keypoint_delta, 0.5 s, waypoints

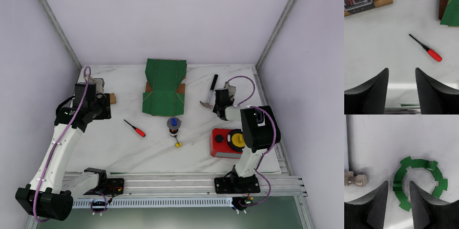R 280 933 595, 27 68 68, 93 -2 -36, 36. L -288 722 448, -1 71 70, 100 0 1, 44. Camera 960, 0 86 51, 100 0 0

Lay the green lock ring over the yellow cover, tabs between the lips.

R500504500497502500505501497 L500500500496500500505500500
